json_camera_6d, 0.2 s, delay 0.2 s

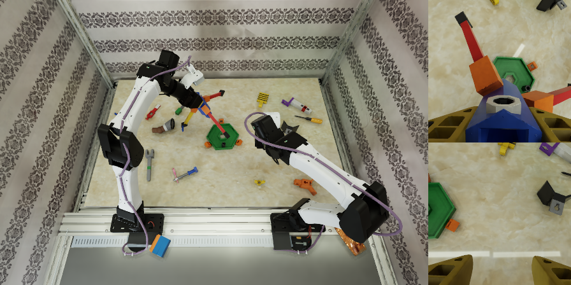R 205 -21 899, 11 -21 97, 99 0 -11, 48. L -68 -165 918, 64 21 74, 51 61 -61, 38. Camera 966, -2 -49 -87
{"right": {"position": [0.205, -0.021, 0.899], "rotation": [-0.020, -0.978, -0.210, 0.994, 0.003, -0.112], "gripper": 0.048}, "left": {"position": [-0.068, -0.165, 0.918], "rotation": [0.582, -0.764, -0.279, 0.508, 0.609, -0.609], "gripper": 0.038}}

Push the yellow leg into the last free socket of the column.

{"right": {"position": [0.205, -0.021, 0.899], "rotation": [-0.020, -0.978, -0.210, 0.994, 0.003, -0.112], "gripper": 0.048}, "left": {"position": [-0.002, -0.081, 0.922], "rotation": [0.882, -0.289, -0.372, 0.047, 0.840, -0.541], "gripper": 0.000}}
